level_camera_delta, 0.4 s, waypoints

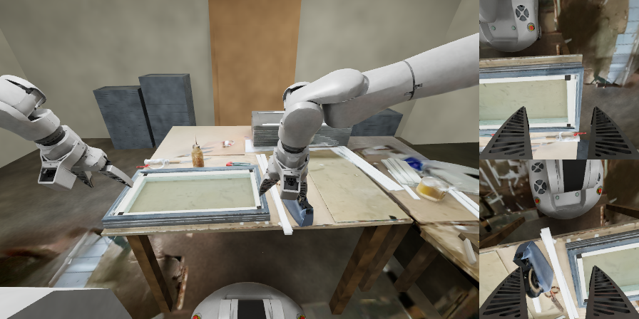R 130 416 478, 5 93 37, -99 -1 15, 120. L -428 392 509, 1 90 43, -100 0 1, 119. Base. Camera 573, -1 51 86, 100 1 0

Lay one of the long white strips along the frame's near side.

R500500500499498500499 L500500500500500499500 B518494508
